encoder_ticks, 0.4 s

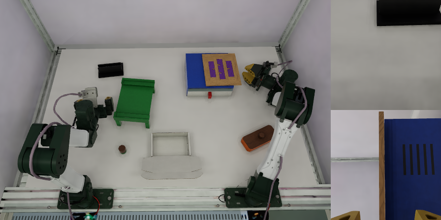R joints -23 146 82 64 -77 92, 533 -355 70, 58 82 0, -2 1 -100, 35. L joints -3 91 22 44 -7 -4, 388 303 68, 91 6 -41, 8 -100 2, 93. Camera -168 6 954, 50 0 -87, -1 -100 -1
1785,3705,2983,2771,1168,3089,35,2010,3084,2301,2550,1972,2002,93

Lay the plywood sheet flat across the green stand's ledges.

1795,3707,2996,2766,1175,3088,34,2010,3084,2301,2550,1972,2002,93
